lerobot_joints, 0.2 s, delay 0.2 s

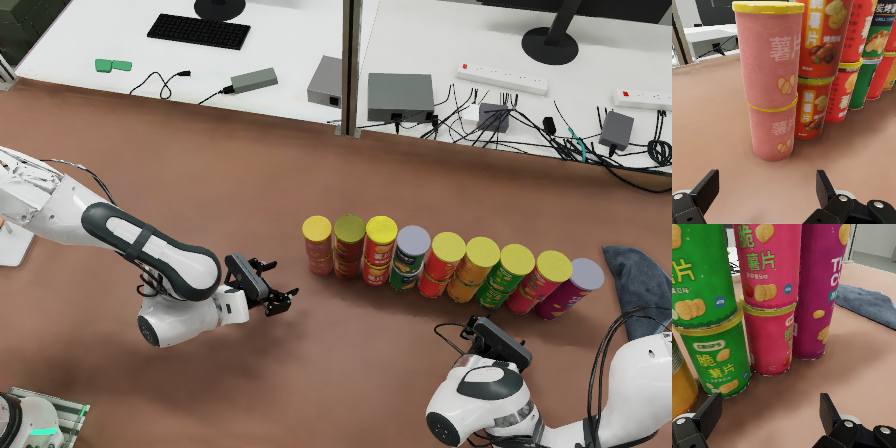R joints -57 58 69 -165 -140 77 146, 416 -475 61, 76 -46 -47, -52 -86 0, 88. L joints 14 50 -56 -131 163 134 -130, 441 49 68, 67 -57 -49, -64 -76 1, 88. Camera 34 -155 1083, 49 10 -86, 20 -98 0
{"right_j1.pos": -56.8, "right_j2.pos": 58.0, "right_j3.pos": 68.8, "right_j4.pos": -165.4, "right_j5.pos": -140.3, "right_j6.pos": 76.6, "right_j7.pos": 146.0, "right_grip.pos": 99, "left_j1.pos": 14.1, "left_j2.pos": 49.9, "left_j3.pos": -56.0, "left_j4.pos": -130.7, "left_j5.pos": 162.5, "left_j6.pos": 134.3, "left_j7.pos": -129.9, "left_grip.pos": 100}

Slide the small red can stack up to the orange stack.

{"right_j1.pos": -56.8, "right_j2.pos": 58.0, "right_j3.pos": 68.8, "right_j4.pos": -165.4, "right_j5.pos": -140.3, "right_j6.pos": 76.6, "right_j7.pos": 146.0, "right_grip.pos": 100, "left_j1.pos": 14.8, "left_j2.pos": 47.8, "left_j3.pos": -56.5, "left_j4.pos": -132.6, "left_j5.pos": 163.4, "left_j6.pos": 133.3, "left_j7.pos": -132.2, "left_grip.pos": 100}
